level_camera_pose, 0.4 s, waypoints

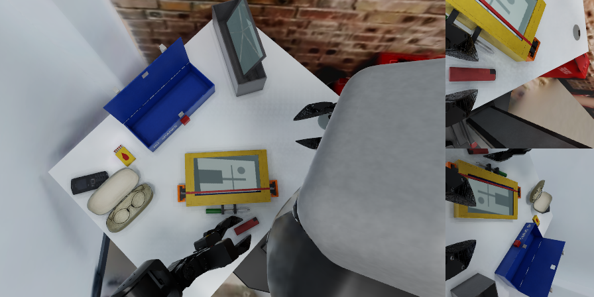R 186 661 175, -83 55 -4, -5 -1 100, 51. L 62 830 -74, 65 68 34, 46 -1 -89, 42. Camera 854, 0 98 19, 100 0 0
R547665294417555496495499600051 L516708231565568534546499411042

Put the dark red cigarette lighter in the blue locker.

R547665294417555496495499600052 L515710232565568534546500411044
